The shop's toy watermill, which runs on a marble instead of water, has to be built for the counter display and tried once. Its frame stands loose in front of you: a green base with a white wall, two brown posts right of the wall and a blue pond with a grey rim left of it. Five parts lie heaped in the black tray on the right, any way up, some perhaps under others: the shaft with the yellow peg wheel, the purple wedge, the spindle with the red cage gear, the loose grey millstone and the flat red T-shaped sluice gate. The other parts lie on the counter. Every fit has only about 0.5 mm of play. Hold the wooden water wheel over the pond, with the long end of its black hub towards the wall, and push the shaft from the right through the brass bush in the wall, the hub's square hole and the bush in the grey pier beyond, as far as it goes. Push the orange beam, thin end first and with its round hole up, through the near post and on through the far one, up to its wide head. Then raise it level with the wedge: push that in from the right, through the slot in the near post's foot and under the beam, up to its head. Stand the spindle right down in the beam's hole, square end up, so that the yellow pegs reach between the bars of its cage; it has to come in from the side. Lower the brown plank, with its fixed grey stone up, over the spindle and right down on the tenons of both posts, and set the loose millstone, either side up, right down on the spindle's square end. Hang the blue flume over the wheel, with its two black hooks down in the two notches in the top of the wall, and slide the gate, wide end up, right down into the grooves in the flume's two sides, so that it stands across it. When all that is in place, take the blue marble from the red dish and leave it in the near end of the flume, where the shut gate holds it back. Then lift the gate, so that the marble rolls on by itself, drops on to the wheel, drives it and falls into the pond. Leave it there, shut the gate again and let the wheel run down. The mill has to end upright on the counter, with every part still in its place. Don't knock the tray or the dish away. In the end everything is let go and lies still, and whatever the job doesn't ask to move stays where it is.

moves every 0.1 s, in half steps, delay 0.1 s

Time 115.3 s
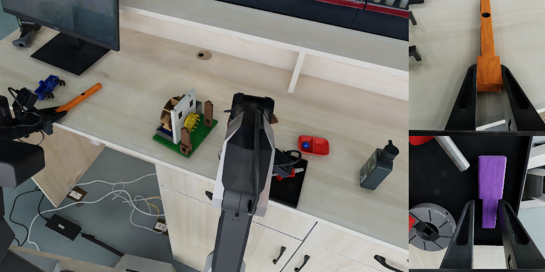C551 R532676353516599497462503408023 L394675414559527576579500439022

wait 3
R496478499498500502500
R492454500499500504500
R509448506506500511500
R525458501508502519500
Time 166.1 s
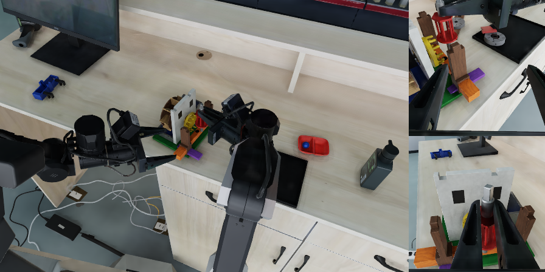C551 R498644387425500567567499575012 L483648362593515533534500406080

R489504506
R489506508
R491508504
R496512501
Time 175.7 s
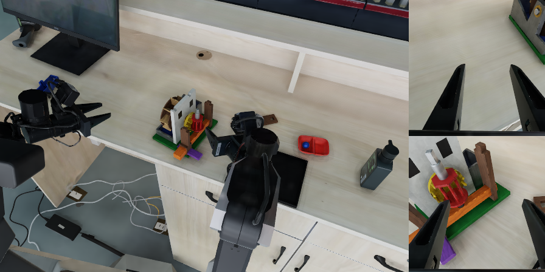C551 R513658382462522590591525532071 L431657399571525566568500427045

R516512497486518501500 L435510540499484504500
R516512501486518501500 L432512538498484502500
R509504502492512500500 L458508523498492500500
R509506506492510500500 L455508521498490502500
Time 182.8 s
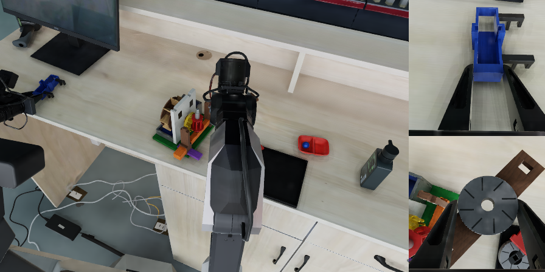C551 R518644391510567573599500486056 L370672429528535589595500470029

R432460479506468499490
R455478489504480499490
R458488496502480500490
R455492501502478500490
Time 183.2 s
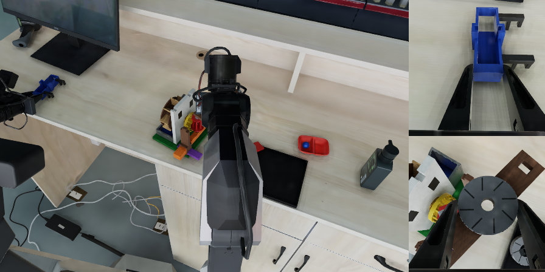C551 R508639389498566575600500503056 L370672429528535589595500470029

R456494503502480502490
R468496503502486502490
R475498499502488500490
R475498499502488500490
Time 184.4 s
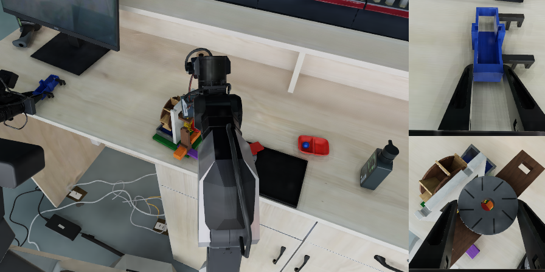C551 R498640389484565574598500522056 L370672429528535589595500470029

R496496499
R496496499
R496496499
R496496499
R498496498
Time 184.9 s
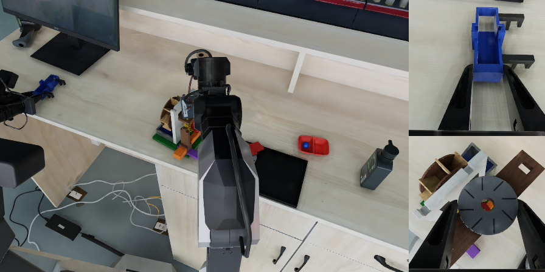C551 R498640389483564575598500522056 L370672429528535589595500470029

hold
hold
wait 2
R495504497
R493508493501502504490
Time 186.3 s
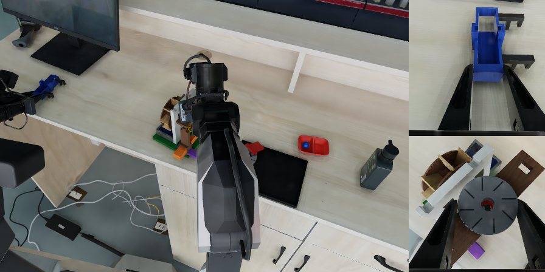C551 R497643388483564575598501521056 L370672429528535589595500470029

hold
R504502499
R504506499
R502508500
R500512500
R500514502
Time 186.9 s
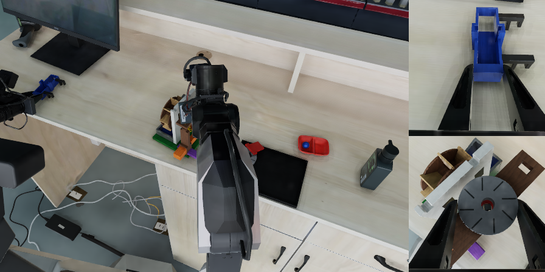C551 R497644388483563575598501521056 L370672429528535589595500470029

R500516500
R500510500
R500508500
R500504502
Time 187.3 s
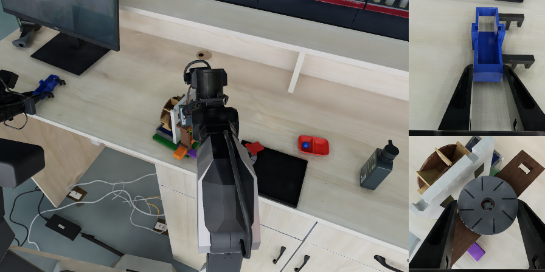C551 R497646388483563575598501521056 L370672429528535589595500470029

R500508500
R500510500
R500512502
R501514504
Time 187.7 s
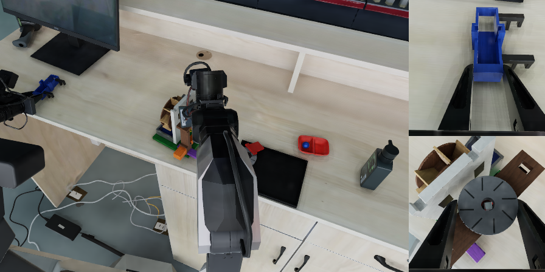C551 R497647388483563575598501521056 L370672429528535589595500470029

R501512504
R500512502
R500510502
R500510500
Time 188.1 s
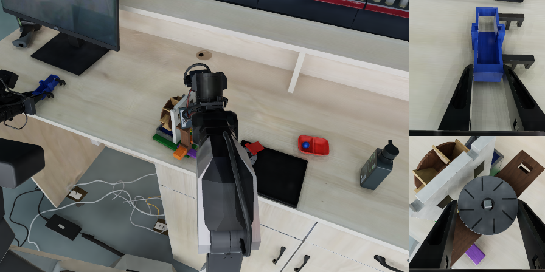C551 R497648388482563576598501521056 L370672429528535589595500470029

R498508500
R498510502
R500514502
R502514502
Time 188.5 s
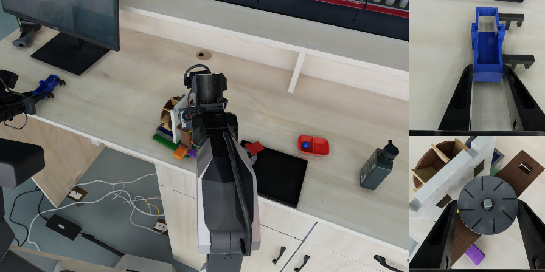C551 R497648388482562576598501522056 L370672429528535589595500470029

R500500500500500500490
hold
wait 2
R502500502
R506496501
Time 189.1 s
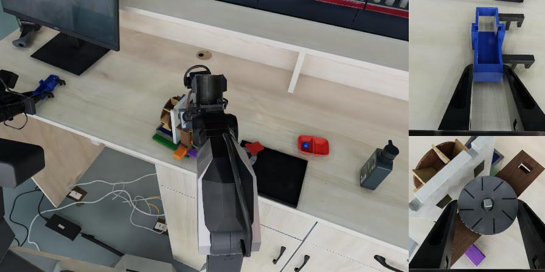C551 R497648388482562576598501521056 L370672429528535589595500470029

R506498501
R504502501
R504504501
R504504501
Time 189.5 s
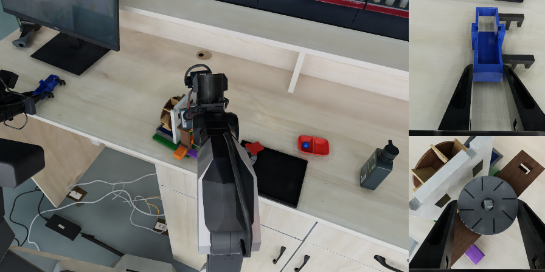C551 R497648388482562576598501522056 L370672429528535589595500470029

R505504503
R503502504
R500508502
R498514502
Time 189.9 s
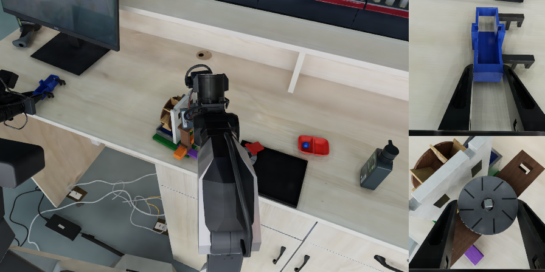C551 R497648388482562577598501522056 L370672429528535589595500470029

R498514500
R498518500
R500522498
R500500500500500500490
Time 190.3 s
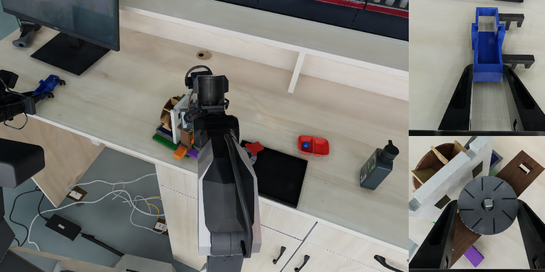C551 R497648388482560578598502522056 L370672429528535589595500470029

R500500500
hold
hold
hold
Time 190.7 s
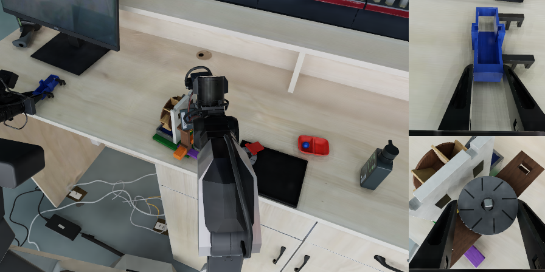C551 R497648388482560577598502522056 L370672429528535589595500470029

R500498500
R498492500
R498498502
R495506505
R496510503
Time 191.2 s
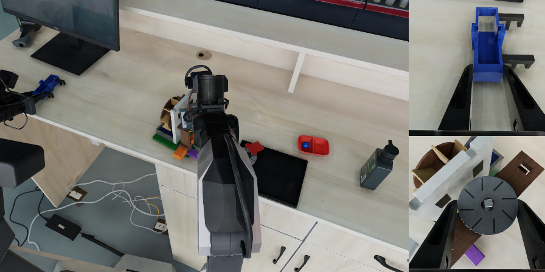C551 R497648389482561577598501522056 L370672429528535589595500470029

R496506501
R496502501
R496504503
R495506503
R498508502
R500500500
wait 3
R502496500
R504492499
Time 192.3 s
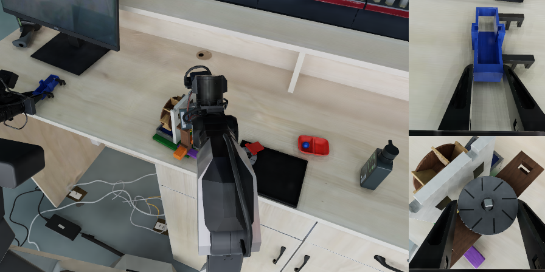C551 R497649388482561577598501522056 L370672429528535589595500470029

R504484501502500498490
R504482501
R502490502
R502498502
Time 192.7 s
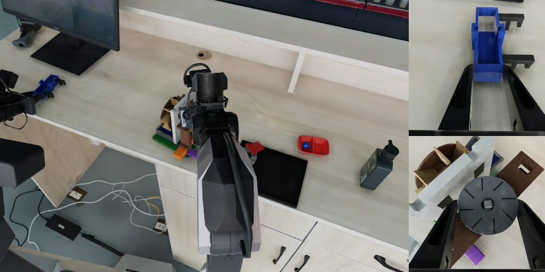C551 R497647388482562577597501522056 L370672429528535589595500470029

R502506500
R502506502
R502504502
hold
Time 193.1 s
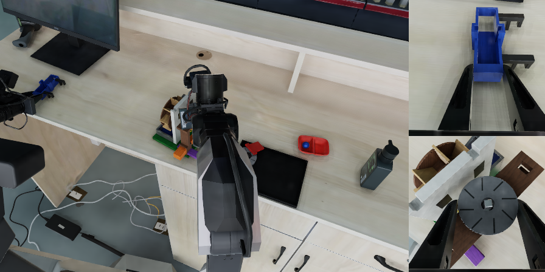C551 R497648388482562577598501522056 L370672429528535589595500470029

hold
hold
hold
hold
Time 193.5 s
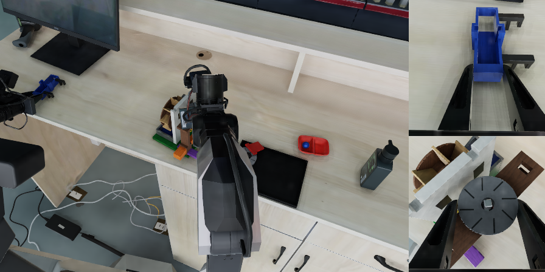C551 R497648389482561577598500522056 L370672429528535589595500470029

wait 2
R498498498
R495496497
R495500497
R497506496
R498508498
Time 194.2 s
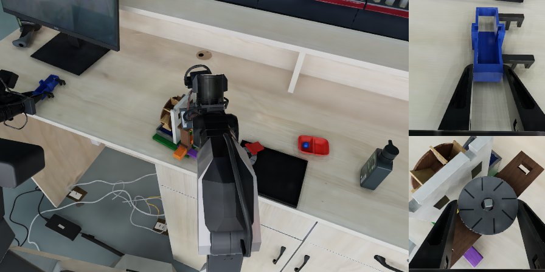C551 R497648389483561577598500522056 L370672429528535589595500470029

R498510498
R498512498
R498514498
R498516498
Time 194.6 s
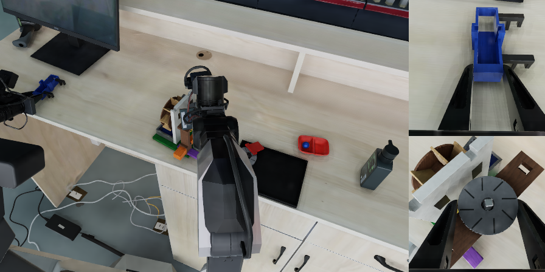C551 R497648389483560578598500522056 L370672429528535589595500470029

R500500500500500500490
hold
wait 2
R498498498
R497494495
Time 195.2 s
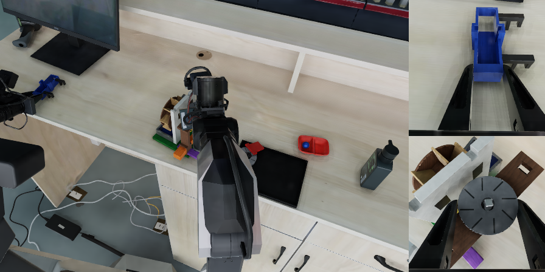C551 R497648388483560578598500522056 L370672429528535589595500470029

R497492495500502502490
R496494493
R495500495
R496504499
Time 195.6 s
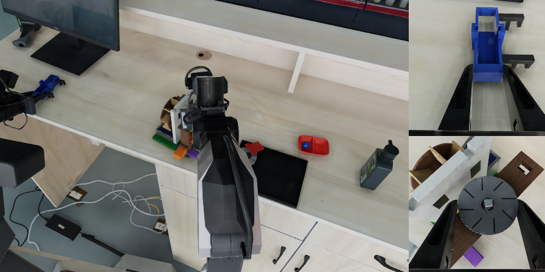C551 R497648388484560578598500520056 L370672429528535589595500470029

R496508499
R496508499
R498508498
R498506498
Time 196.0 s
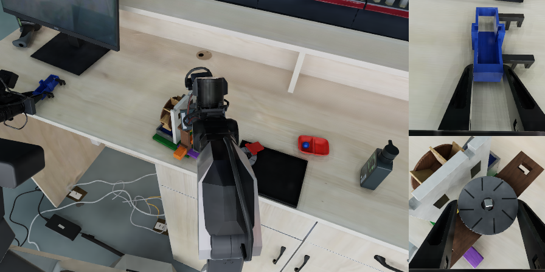C551 R497648388484559579598500520056 L370672429528535589595500470029

R496504499
R496504501
R494502501
R495502503
R495506503
R495510503
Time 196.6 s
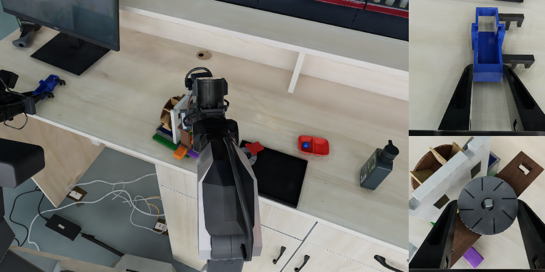C551 R497648388483559579598500520056 L370672429528535589595500470029

R496510501
R498510498496500501490
R498510498
R494508501
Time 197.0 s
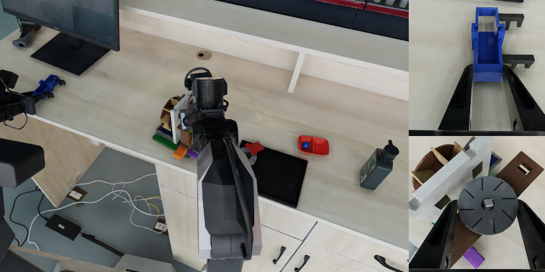C551 R497648388483559579598501520056 L370672429528535589595500470029

R496506503498498498490
R498504502
R498506500498496500490
R500506500
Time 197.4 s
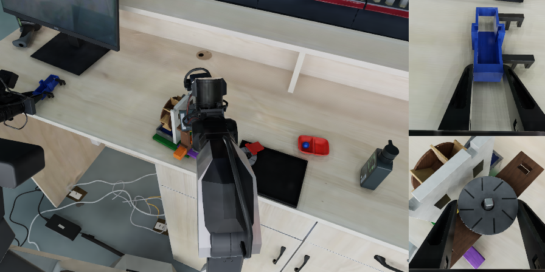C551 R497649388483560578598500521056 L370672429528535589595500470029

R498506500498498500490
R498508500
R496508501496500499490
R496508501
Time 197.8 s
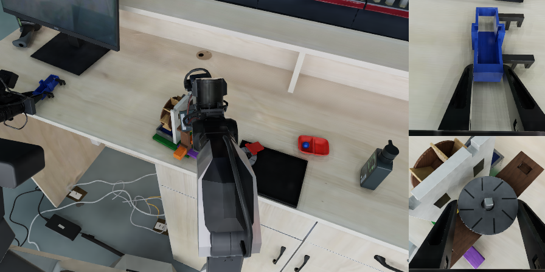C551 R497650388482560578598501522056 L370672429528535589595500470029

R498508500
R498506500
R498506500
R498504500
R498504500
R498504500
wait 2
R500498498500500500514
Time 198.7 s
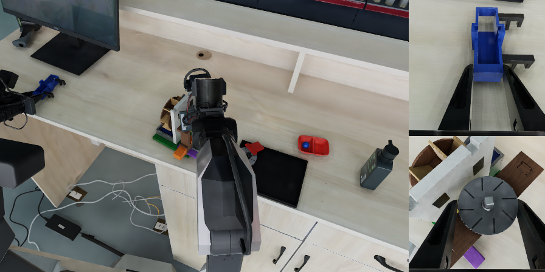C551 R497650388483561577598500521056 L370672429528535589595500470029

R502494498500500500508
R504494497
R504492497
R504492497
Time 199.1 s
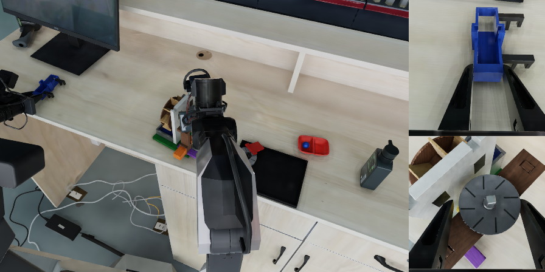C551 R496651388483562576598501522064 L370672429528535589595500470029

R504492497
R504492497
R502494498
R502496498
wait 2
R506482478
R512466457
R515458446495510503500
R518460447491520506500
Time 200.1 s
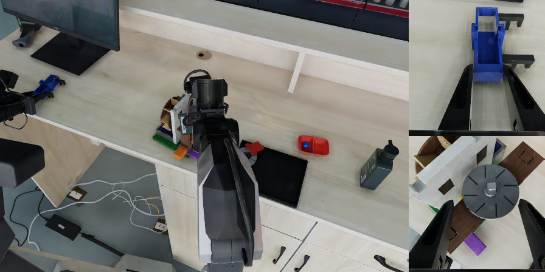C551 R498648381484565574598502519064 L370672429528535589595500470029

R515462454491526508500
R515470452488528511500
R515488464487528509500
R518502478487530507500
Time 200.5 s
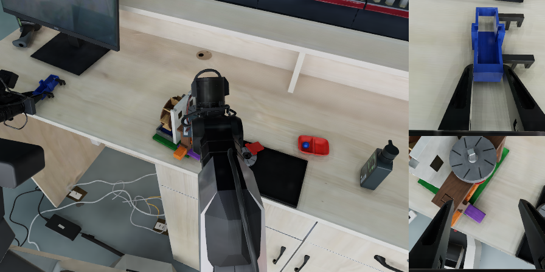C551 R503644372495572570600509497064 L370672429528535589595500470029

R516512487489530506500
R515514493491528506500
R514520497489526504500
R512520500490526502500
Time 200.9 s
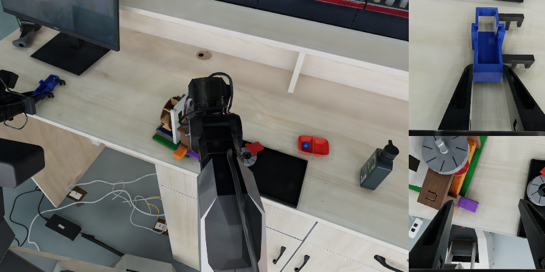C551 R507646369507577564596512475064 L370672429528535589595500470029

R513524502490526502500
R511526502490526502500
R515528503492530502500
R515530505492530502500
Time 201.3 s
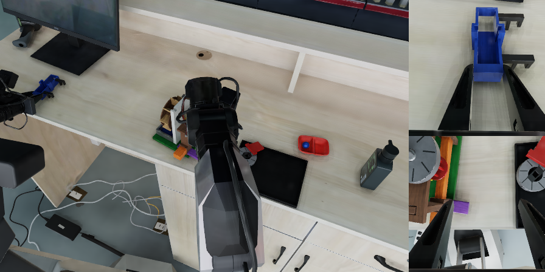C551 R511651369519581556588512454064 L370672429528535589595500470029

R517532505494532499500
R517534505493534497500
R519534502493534497500
R521534504495536495500
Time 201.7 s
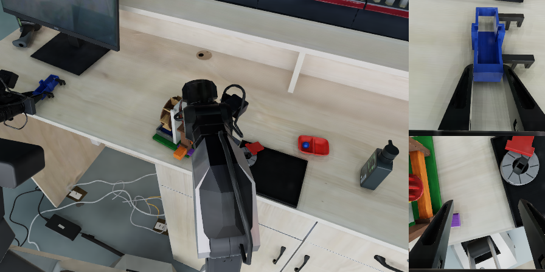C551 R515656368532583546573509433064 L370672429528535589595500470029

R521530504496536493500
R517530503498532492500
R507520505499518496500
R507518503499516496500
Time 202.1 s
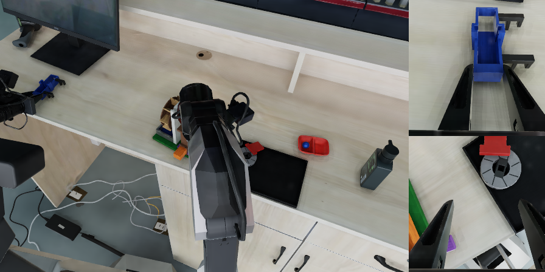C551 R519661368545581537557505418064 L370672429528535589595500470029

R511516502503522493500
R509516504501520494500
R503512505499510496500
R503510505501510496500
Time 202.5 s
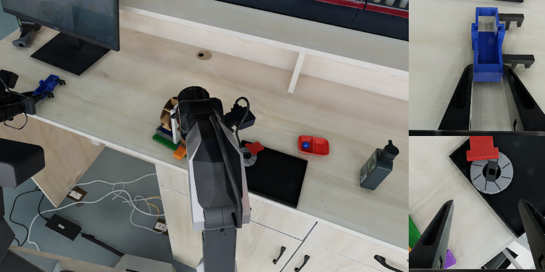C551 R522663368553579531546504411064 L370672429528535589595500470029

R507510503505516493500
R507512503505516493500
R507514503503516493500
R505510503501508496500
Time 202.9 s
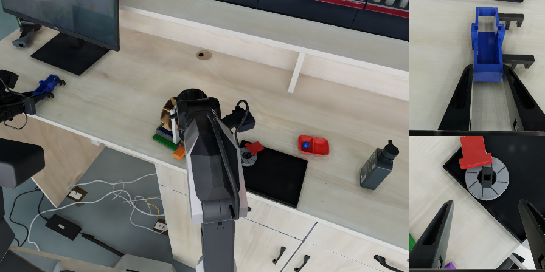C551 R524665367560576526535505406064 L370672429528535589595500470029

R499506504
R497502505
R497500505
R497500505
R497500505
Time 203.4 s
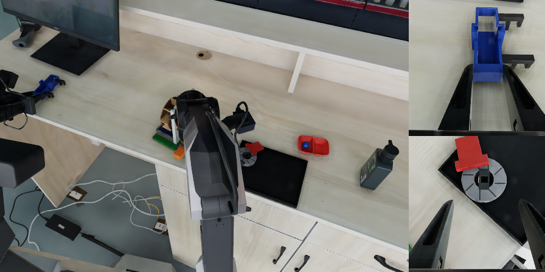C551 R524665368560575526535504406064 L370672429528535589595500470029

R499500504
hold
hold
hold
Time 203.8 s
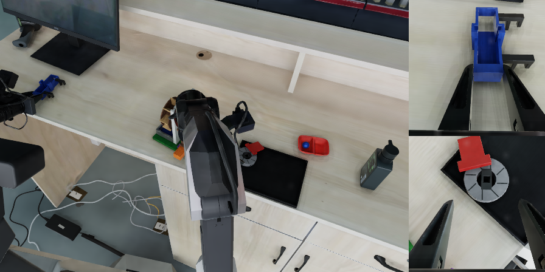C551 R524665368560575526535505406064 L370672429528535589595500470029

R513514503501502496500
R524526507504504491500
R527532505502504491500
R522524500
R518518500
